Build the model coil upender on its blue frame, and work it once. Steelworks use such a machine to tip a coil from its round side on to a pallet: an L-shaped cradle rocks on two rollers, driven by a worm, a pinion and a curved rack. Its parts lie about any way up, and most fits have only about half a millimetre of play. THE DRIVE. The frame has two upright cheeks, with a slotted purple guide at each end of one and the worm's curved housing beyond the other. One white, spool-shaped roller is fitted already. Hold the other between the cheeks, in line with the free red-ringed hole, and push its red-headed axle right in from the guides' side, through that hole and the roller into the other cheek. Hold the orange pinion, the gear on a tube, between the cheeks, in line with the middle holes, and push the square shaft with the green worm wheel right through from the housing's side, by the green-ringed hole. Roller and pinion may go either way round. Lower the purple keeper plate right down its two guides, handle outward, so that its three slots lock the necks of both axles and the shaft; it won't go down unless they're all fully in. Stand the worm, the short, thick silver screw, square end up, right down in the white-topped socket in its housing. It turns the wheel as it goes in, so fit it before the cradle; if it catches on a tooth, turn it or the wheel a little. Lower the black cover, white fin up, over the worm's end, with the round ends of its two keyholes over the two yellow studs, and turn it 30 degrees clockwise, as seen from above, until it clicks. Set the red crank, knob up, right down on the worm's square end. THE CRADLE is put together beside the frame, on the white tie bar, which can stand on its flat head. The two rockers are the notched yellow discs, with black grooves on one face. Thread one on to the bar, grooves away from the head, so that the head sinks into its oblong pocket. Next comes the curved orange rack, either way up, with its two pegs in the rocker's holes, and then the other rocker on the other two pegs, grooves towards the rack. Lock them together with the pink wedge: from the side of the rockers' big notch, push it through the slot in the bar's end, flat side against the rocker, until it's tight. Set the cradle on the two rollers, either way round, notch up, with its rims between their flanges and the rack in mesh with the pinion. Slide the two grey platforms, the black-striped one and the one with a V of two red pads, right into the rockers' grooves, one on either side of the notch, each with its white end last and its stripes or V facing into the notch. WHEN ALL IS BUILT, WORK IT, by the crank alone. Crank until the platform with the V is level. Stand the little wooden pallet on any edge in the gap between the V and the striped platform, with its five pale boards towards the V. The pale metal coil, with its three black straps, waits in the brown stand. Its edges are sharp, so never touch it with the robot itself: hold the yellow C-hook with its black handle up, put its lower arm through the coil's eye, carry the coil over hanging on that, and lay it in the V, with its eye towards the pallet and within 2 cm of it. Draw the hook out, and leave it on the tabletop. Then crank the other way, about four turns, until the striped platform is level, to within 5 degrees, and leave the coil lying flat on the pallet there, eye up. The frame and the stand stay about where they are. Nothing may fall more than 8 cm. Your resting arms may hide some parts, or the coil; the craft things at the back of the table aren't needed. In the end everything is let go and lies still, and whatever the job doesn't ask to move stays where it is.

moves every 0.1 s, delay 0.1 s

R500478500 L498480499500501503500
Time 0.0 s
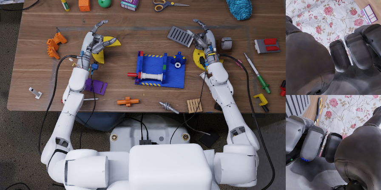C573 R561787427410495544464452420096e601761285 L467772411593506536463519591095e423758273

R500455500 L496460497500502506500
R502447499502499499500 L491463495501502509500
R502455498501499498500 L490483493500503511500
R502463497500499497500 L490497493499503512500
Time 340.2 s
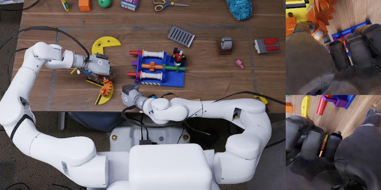C573 R494805351526571565592500462072e605744310 L458797365502600503592497540019e401714299

L501509499e501496504
L501506499e500494504
L499502499
hold
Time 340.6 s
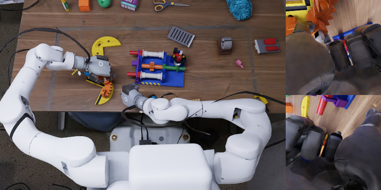C573 R494805351526571565592500462072e605744310 L458801364502600503592497540019e401713300

hold
hold
L500499501500501500490
hold
hold
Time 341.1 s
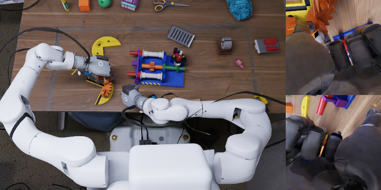C573 R494805351526571565592500462072e605744310 L458800364502600503592497539019e401713300

hold
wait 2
L500502500
L500504500
L500506500
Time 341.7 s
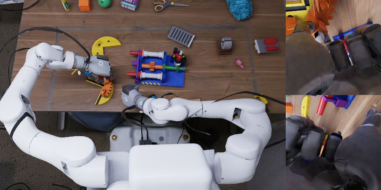C573 R494805351526571565592500462072e605744310 L458801365502600503592497539019e401713301

L501507500
L501506499
L500505499
L500505499e500496503
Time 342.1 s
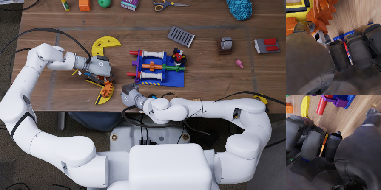C573 R494805351526571565592500462072e605744310 L459802365501600503592497539019e402714301

L500506499e501495503
L499503499
L499502500
L499502500
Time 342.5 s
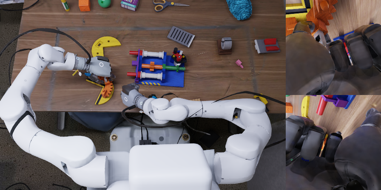C573 R494805351526571565592500462072e605744310 L459803365502600503592497539019e402713302

L499502499
L499502499
L499502499
L499502499
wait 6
L500501500500500500514
L500501500500500500507
hold
hold
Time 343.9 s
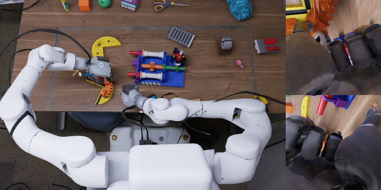C573 R494805351526571565592500462072e605744310 L459804365502600503592497539023e402713302

hold
hold
L500499500500500500513
L500499500500500500513
L500499501500500500507
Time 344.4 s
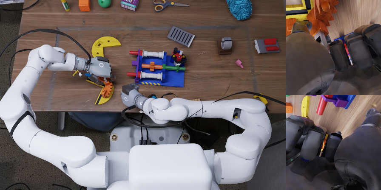C573 R494805351526571565592500462072e605744310 L458804364501600503592498539031e402713302

L501498501
L501498501
L501498501
L501498501
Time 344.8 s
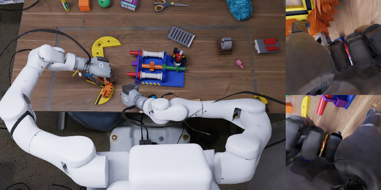C573 R494805351526571565592500462072e605744310 L458804364501600503592498539034e402713302

L502498501
L502498501
L501490501
L501483501
L501469502
L501458502
L501470504
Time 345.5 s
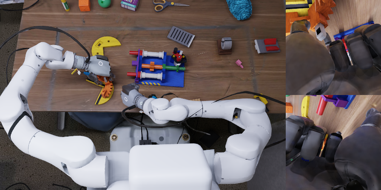C573 R494805351526571565592500462072e605744310 L458797363501600501592498539034e400710301

L500488504
L500497501
L501498501
L501498501
L501497501
L501497501
L501498502
L501498502
L501497502
L501497501
L501497501
L501497501
R515500500 L500496508501493500500
R530500500 L499494515501486501500
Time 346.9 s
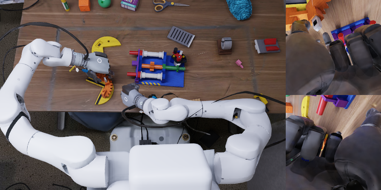C573 R494805351526571565592500462072e605744310 L458792364501600503592498539034e399707300

R528501502 L496499510500489502500
R527500502 L497501508499489502507
R532499501 L498500513500486502507
R528500502 L497500509500489502500
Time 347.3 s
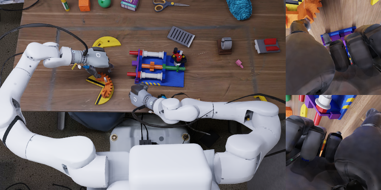C573 R506805351526572565593501462072e615739306 L457790371498600503582499557039e396706295

R527499502 L498501508500489502505
R532498502 L498501512500485502500
R528499503 L499501508500489501500
R513499503 L499503508500489502500
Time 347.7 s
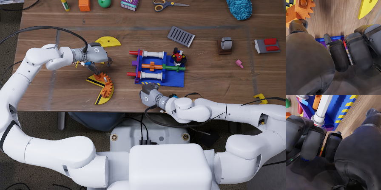C573 R517805351526572564593500462072e624733301 L456790376495600503570501572043e394705291

R502498501 L498503514500484503500
R501499502 L498502515500482502507
R501499502 L499503514499482502507
R501499502 L498505515499482503507
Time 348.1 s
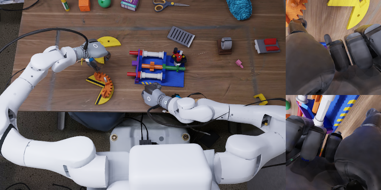C573 R519805351526572565593500462072e626732300 L454790383491600502551503586048e393704288

R501499502 L499505515500482502505
R501499502 L501504515500482502505
R501499502 L501505514500482502500
R501500502 L502505515500482502506
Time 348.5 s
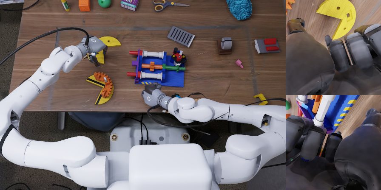C573 R519805351526572565593500462072e626732300 L451792390487599499525505597054e394706288

L501506515499482502505
L502505516500482502506e510520513
L501505516500482502500e513522515
L502505516500482501505
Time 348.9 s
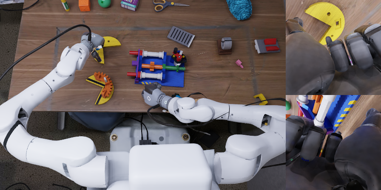C573 R519805352526571565592500462072e626731300 L450794397483598494498505600062e397711293

L501504518500482502500
L500504519500481502506
L501506518500481502505
L500507518500482502500
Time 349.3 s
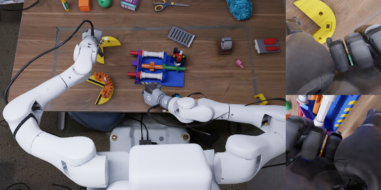C573 R519805352526571565592500462072e626731300 L449795403483598490474505596067e403718301

L500507519500482503500
L498507519500481503500
L499508519501481502500
L498509518501483502500
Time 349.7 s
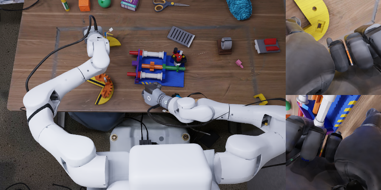C573 R519805352526571565592500462072e626731300 L448799411482597485445503584069e417724313

L498508515500485502500
L498506513500488502500
L498504511500490502500e528509509
L498504508500492502500e523509506
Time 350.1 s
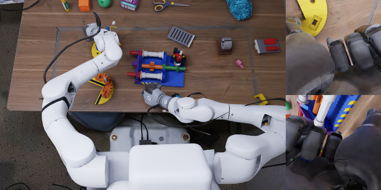C573 R519805352526571565592500462072e626731300 L447802417483597482431501573069e429726321

L499507505499493500500
L498506505500493500500
L498503506500493500500
L499503507500493501500
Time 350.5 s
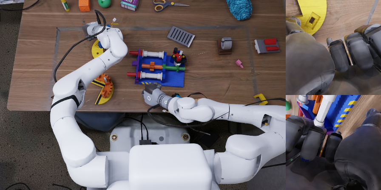C573 R519805352526571565592500462072e626731300 L446804419483597480424500565069e437729324

L499501505500496500500e515505501
L500499502e504505499
L500502498
L500502498
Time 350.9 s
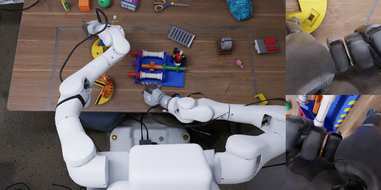C573 R519805352526571565592500462072e626731300 L446804421483596480421499561069e443730325

hold
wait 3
L499513499
L498525498500499501500
L499529495
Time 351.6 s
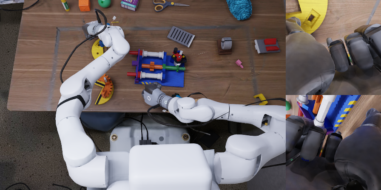C573 R519805352526571565592500462072e626731300 L445805422483597480421499561069e443731324

L500526496
L499517499
L500512499
L500506500
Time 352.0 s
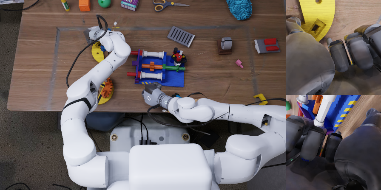C573 R519805352526571565592500462072e626731300 L445816420483596479420499560069e448735323

L501504499e504507496
L500503500e504507496
L502507498
L500505499500500500490
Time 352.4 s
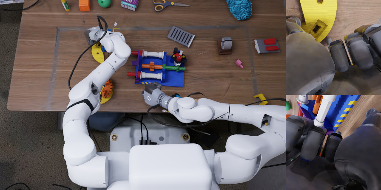C573 R519805352526571565592500462072e626731300 L445817420483596479420499561069e450737322

L501502500500500500490
L501502500500500500460
L500501500500500500460
L501501500500500500460
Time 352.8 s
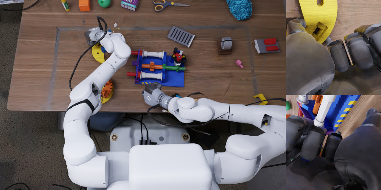C573 R519805352526571565592500462072e626731300 L445818420483596479420499560053e451737322

L501500500500500500460
L500500500500500500460
L500495500
L501489500
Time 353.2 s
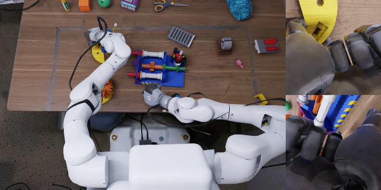C573 R519805352526571565592500462072e626731300 L445818420483596479420499560053e450737322

L500480502
L500474503
L500473504e489496501
L501473504e491497500
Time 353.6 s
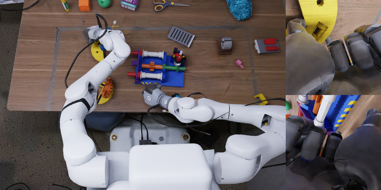C573 R519805352526571565592500462072e626731300 L445812419484596478420500560053e447735322

L502486501
L500495501
L500498502
L500498502
